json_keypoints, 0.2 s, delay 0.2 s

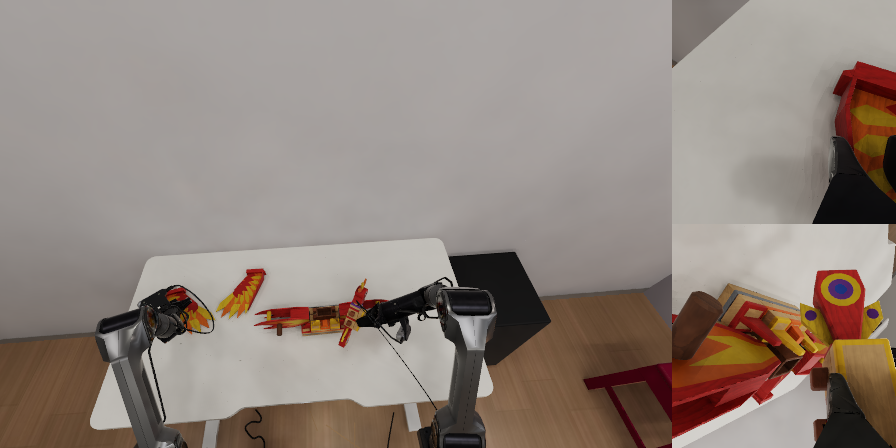R 316 -156 145, 0 84 -55, -63 42 65, 31. L 465 497 38, 64 42 -65, 56 -83 1, 24. Camera -61 -56 1073, 63 -4 -77, -8 -100 -1
{"right": {"points": [315.4, -256.7, 211.0, 331.7, -166.9, 129.0, 299.6, -145.4, 161.9]}, "left": {"points": [388.7, 446.5, 116.1, 477.3, 478.5, 38.6, 452.8, 515.0, 38.1]}}

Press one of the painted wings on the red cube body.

{"right": {"points": [315.6, -256.7, 211.1, 322.2, -160.5, 139.1, 309.5, -152.0, 152.0]}, "left": {"points": [388.5, 448.4, 111.1, 476.2, 480.2, 32.6, 452.7, 515.9, 32.5]}}
